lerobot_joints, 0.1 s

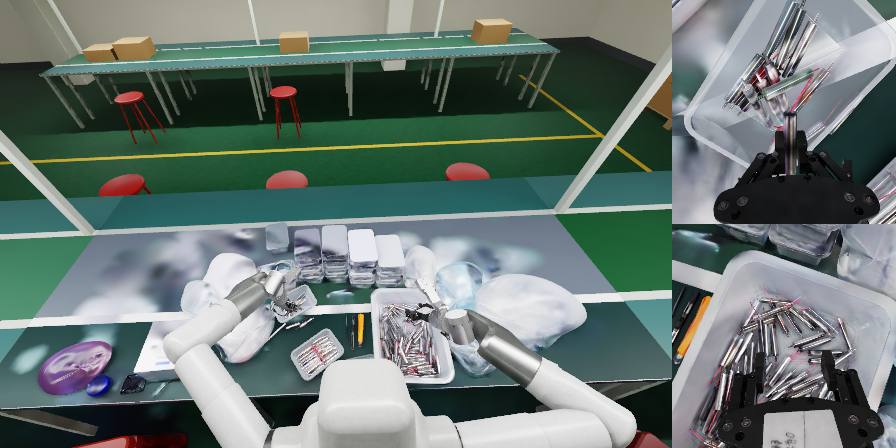R joints 112 85 -117 -130 112 38 -32, 420 -233 190, 62 23 -75, 35 -94 0, 50. L joints -106 41 127 -83 -124 55 16, 496 251 79, 16 -6 -98, -37 -93 0, 10. Camera -68 36 1161, 69 1 -72, -2 -100 -3
{"right_j1.pos": 112.2, "right_j2.pos": 84.5, "right_j3.pos": -116.8, "right_j4.pos": -129.9, "right_j5.pos": 112.2, "right_j6.pos": 38.5, "right_j7.pos": -32.2, "right_grip.pos": 72, "left_j1.pos": -106.4, "left_j2.pos": 41.2, "left_j3.pos": 127.0, "left_j4.pos": -82.5, "left_j5.pos": -124.4, "left_j6.pos": 55.4, "left_j7.pos": 15.8, "left_grip.pos": 14}

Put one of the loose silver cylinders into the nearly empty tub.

{"right_j1.pos": 112.2, "right_j2.pos": 84.5, "right_j3.pos": -116.8, "right_j4.pos": -129.9, "right_j5.pos": 112.2, "right_j6.pos": 38.5, "right_j7.pos": -32.2, "right_grip.pos": 71, "left_j1.pos": -102.9, "left_j2.pos": 36.8, "left_j3.pos": 126.4, "left_j4.pos": -74.3, "left_j5.pos": -123.5, "left_j6.pos": 55.3, "left_j7.pos": 12.8, "left_grip.pos": 0}
